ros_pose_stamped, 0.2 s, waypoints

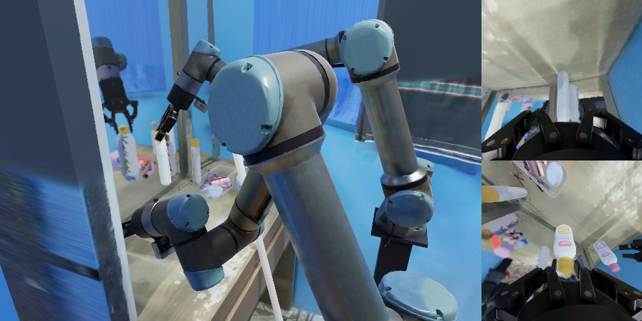R 751 -71 267, 45 31 -84, -57 82 0, 42. L 668 220 123, 83 -24 -50, 28 96 0, 67. Camera 92 791 645, 36 -84 -41, -92 -40 0
right_pose: {position: {x: 0.7505, y: -0.0711, z: 0.2665}, orientation: {x: -0.289, y: 0.915, z: 0.083, w: 0.270}}
right_gripper: {position: 0.0420}
left_pose: {position: {x: 0.6684, y: 0.2195, z: 0.1227}, orientation: {x: 0.121, y: 0.857, z: -0.070, w: 0.495}}
left_gripper: {position: 0.0674}

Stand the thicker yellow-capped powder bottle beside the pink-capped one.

right_pose: {position: {x: 0.7510, y: 0.0475, z: 0.2207}, orientation: {x: -0.427, y: 0.857, z: 0.130, w: 0.258}}
right_gripper: {position: 0.0028}
left_pose: {position: {x: 0.6683, y: 0.2194, z: 0.1227}, orientation: {x: 0.121, y: 0.857, z: -0.070, w: 0.496}}
